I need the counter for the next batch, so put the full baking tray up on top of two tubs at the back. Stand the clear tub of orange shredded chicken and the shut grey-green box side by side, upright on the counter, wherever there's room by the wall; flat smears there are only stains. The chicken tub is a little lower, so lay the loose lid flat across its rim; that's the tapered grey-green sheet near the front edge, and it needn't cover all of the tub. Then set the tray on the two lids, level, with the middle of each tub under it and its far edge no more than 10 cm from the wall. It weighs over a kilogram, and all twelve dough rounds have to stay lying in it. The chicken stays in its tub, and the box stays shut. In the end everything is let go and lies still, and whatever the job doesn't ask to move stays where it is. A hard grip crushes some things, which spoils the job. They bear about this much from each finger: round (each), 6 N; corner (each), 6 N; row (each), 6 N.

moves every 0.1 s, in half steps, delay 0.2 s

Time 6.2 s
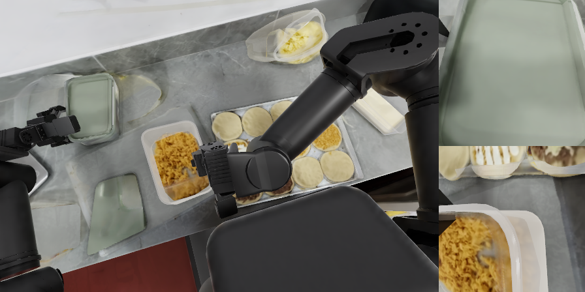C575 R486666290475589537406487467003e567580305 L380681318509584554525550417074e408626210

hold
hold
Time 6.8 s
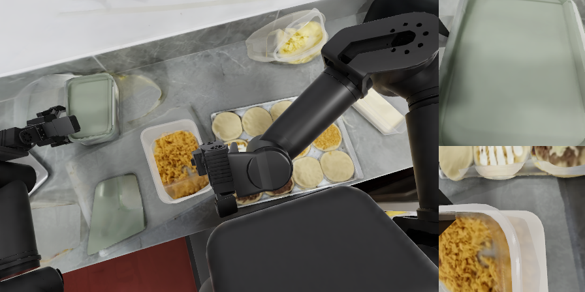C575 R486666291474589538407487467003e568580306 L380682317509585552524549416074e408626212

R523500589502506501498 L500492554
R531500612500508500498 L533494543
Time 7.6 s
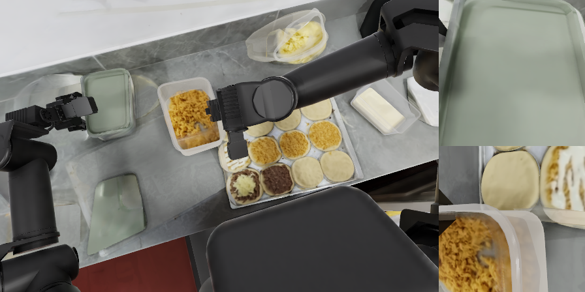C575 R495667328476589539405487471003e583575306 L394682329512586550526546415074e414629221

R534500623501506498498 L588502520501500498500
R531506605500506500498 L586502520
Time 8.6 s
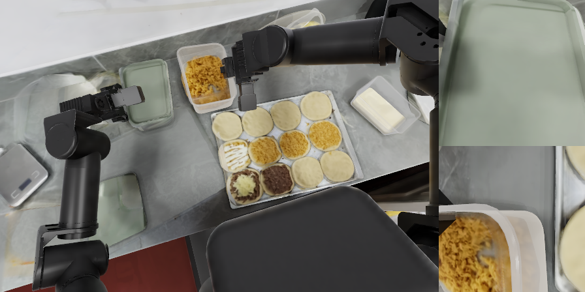C575 R505676362478588541404487476007e580580306 L422682336511586550528545415074e424638223

R503504497499500498505
R503504497
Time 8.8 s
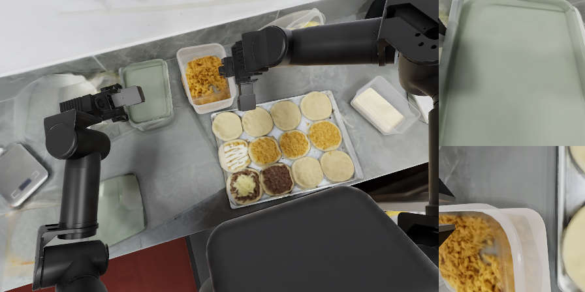C575 R504676362477588542404487476027e579580306 L422682336511586550528545415074e424638223

R501504496
R501502498
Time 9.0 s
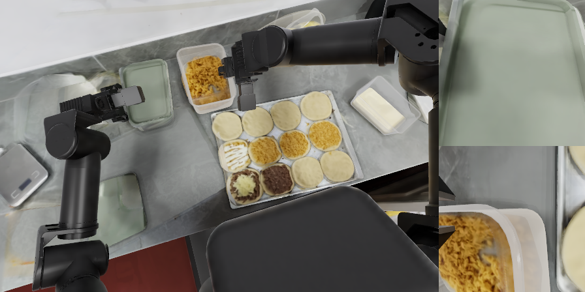C575 R504676362478588541404487476029e579580306 L422682336511586550527545415074e424638223

R502502499
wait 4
R503488497 L495496496
R505476491 L490492493
R510446482 L476482482
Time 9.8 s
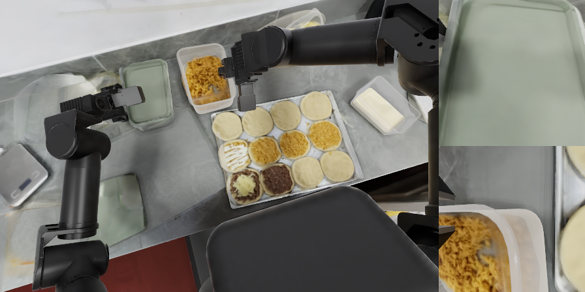C575 R505676361478589541404487476029e579580306 L422682336511586550527545415074e424638223

R514422475 L466474475
R537424461496512505540 L464472460496498501460
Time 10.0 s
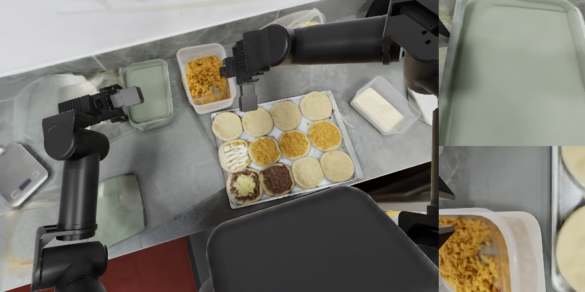C575 R506674360479589541404488476029e582577306 L421681335511586549527545415074e423637222

R562442446492526506540 L468474448491496501460
R589470429488538507540 L480480429482496503460
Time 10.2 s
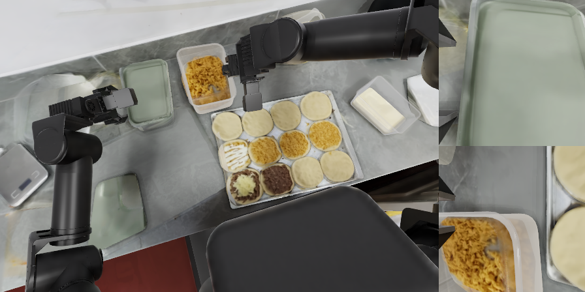C575 R509666357480589541403488478036e587573305 L418678332511587549527544415068e421637219

R599486421483544507532 L487486412474496504460
R609498418481548507520 L491492405471496506468
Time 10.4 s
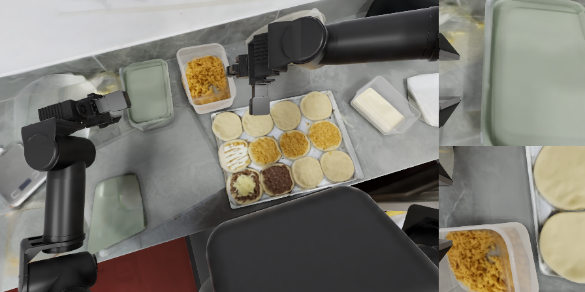C575 R517662351483590540401486491066e597571303 L415676325510589544528540413038e419636216

R610500421484548505509 L492496402470494508484
R615506424481548507500 L494506402473496506500
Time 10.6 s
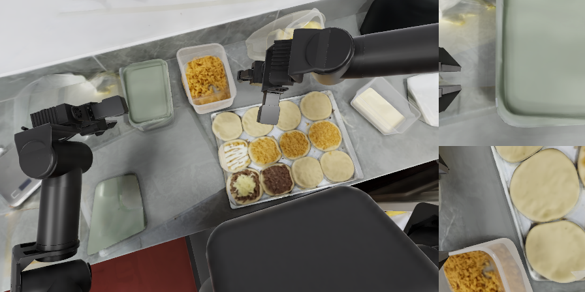C575 R528661342488592536402484509087e608572299 L414674316508593535529531410008e416635212

R619508432481550507500 L494514402474496504500
R623512446481552507500 L492520403473496506500e466466452
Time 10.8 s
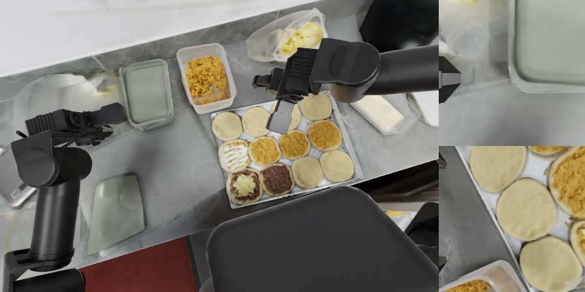C575 R540661334492594532405483528092e619574293 L414674305505597525530522407000e414634208

R623518452479554506500 L494522410475496505500e463458455
R628522464479554506500 L494520425480498504500
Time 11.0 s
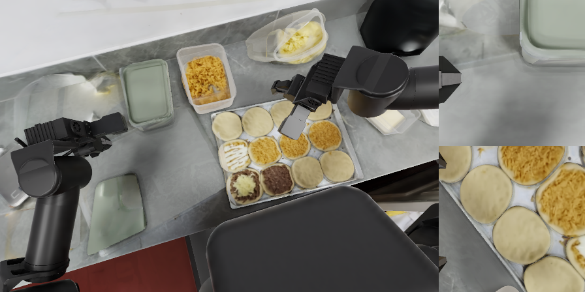C575 R553662328496596527413484546092e629576286 L413676295503599515532513406000e412632203

R628524470481554507500 L496520438484498504500
R633526474482554505500 L498514460489498503500
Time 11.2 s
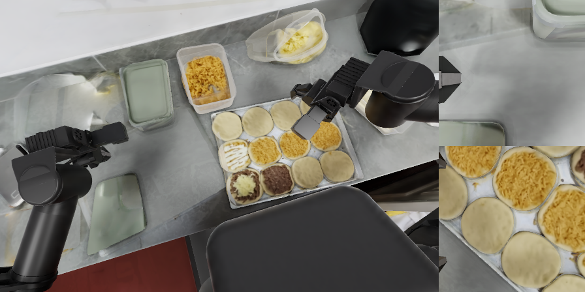C575 R566664324499598519424486563092e637579276 L412678287501600507533506406000e409628199

R635528476482554505500 L497508474493500502500e478468491
R623534479482554505500 L499504489e476464497
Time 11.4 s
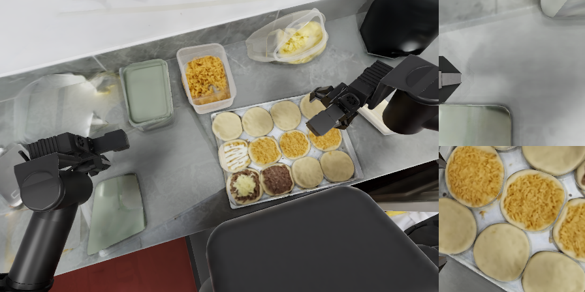C575 R579667320500599512438490578092e644583266 L412680281500600502533502406000e407627196

R614540482484554505500 L492496498
R580556491491532503500 L497496503
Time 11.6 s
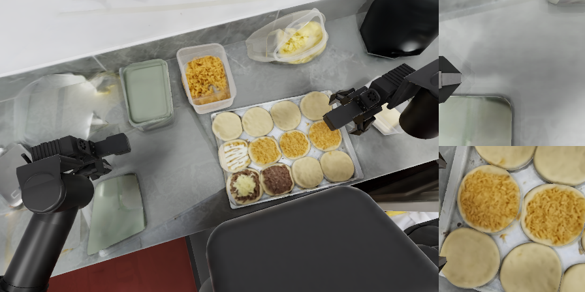C575 R593670318500600505454495589092e648586257 L413681279501600500534500406000e406624195

R549572496496510499500 L499498504
R523558494 Le486478504
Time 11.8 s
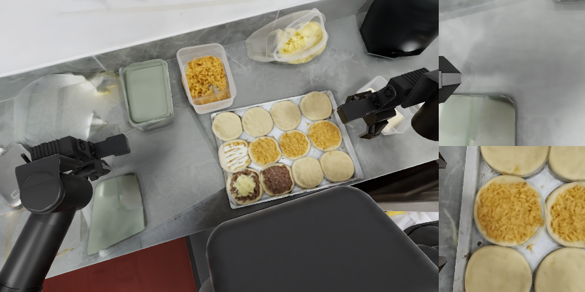C575 R603674316498600501469499595092e650588252 L412681279500600499533500406000e405623195

R512540495 Le484474505
R504520499 L494494500
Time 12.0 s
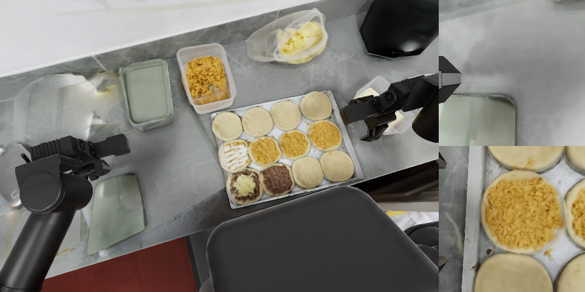C575 R607681316498600500472500596092e650588252 L412681279500600500533499406000e404622196

R502508499
hold
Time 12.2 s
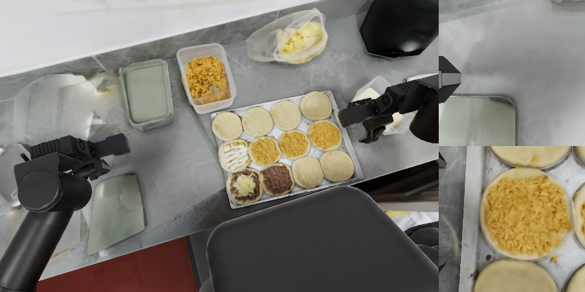C575 R608684316499600499472500596092e649588254 L412680279500600500533500406000e403620196

hold
hold
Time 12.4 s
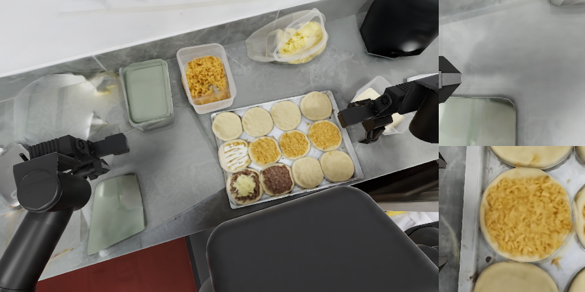C575 R608685316499600499472500596092e649587254 L412680279500600500533500406000e403620196

hold
hold
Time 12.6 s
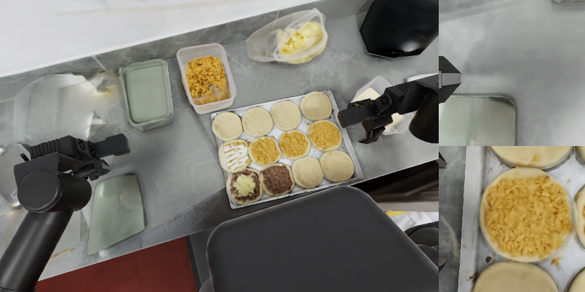C575 R608685316499600499472500596092e649587254 L412680279500600500533500406000e403620196

hold
hold
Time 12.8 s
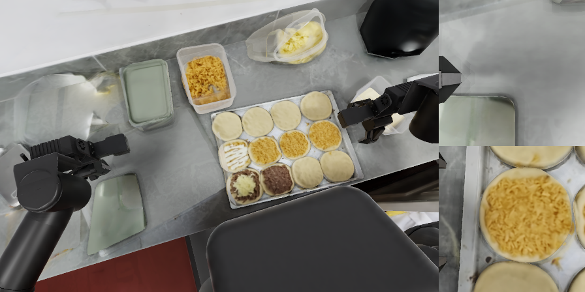C575 R608685316499600499472500596092e649587254 L412680279500600500533500406000e403619196

R501508498 L501514498
R501516498 L501526496
R499526496 L506534479
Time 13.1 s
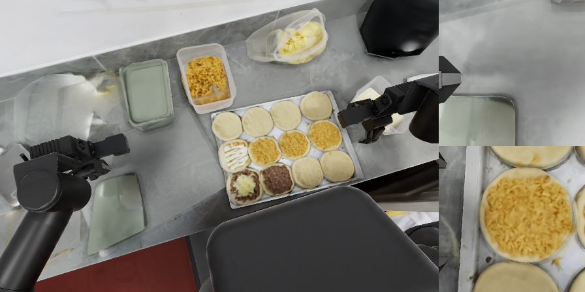C575 R608685316499600499472500596092e649587254 L412681279500600500533500406000e403619196

R499534498 L512538466
R492524493 L516524448
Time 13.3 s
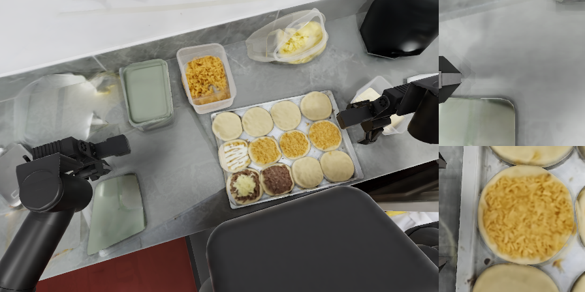C575 R608687316498600500472500596092e649587255 L412683279499600501533501406000e403620195

R484510491 L517510438e486464456
R469502491 L516504434e484456455
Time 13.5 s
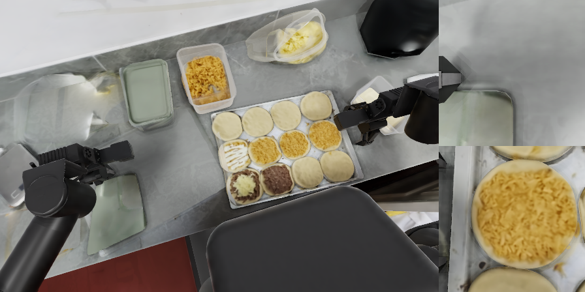C575 R607690316499600500472500596092e648587257 L413686275500600501533501406000e403619192

R462500488 L517502432
R453500484 L516504442
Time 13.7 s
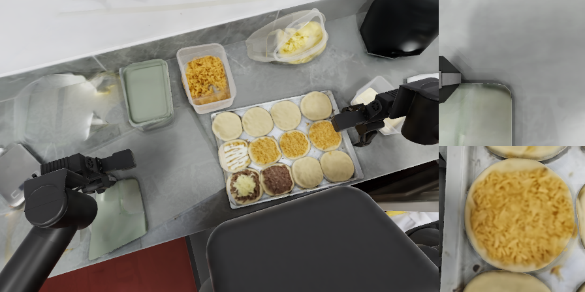C575 R606691315499600500473500596092e647587259 L415687270500600501534501406000e401616188

R449498482 L510506453
R445498481 L506492475
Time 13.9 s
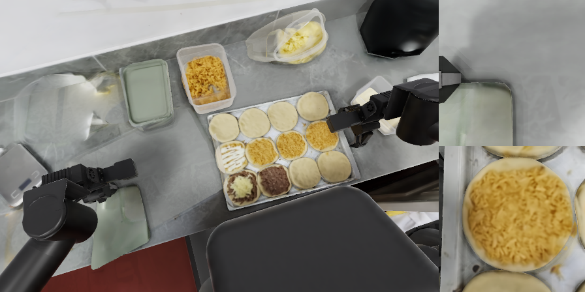C575 R602691314499600500473500596092e646586261 L417686264500600501534501406000e400612184

R441498480 L501478490
R437498479 L495456488506502500540
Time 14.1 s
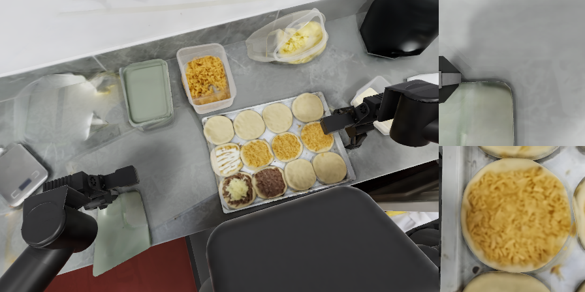C575 R598691313499600500473500596092e645586264 L418686260500600501533501406000e399609182

R435498480 L493450481511504499540
R456496487 L491464476506506502530
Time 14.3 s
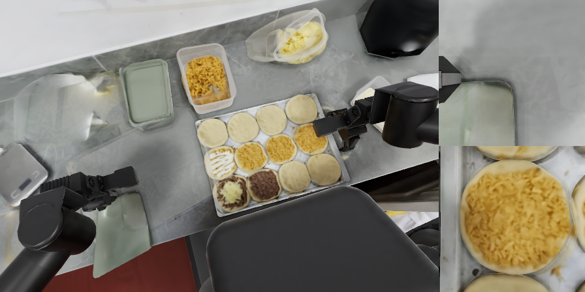C575 R592691311499600499473500596092e643585268 L418683260501600502534502406004e398605182

R458496487 L508488454520514496511e563550375
R473498492 L497498441521510498500e584564354
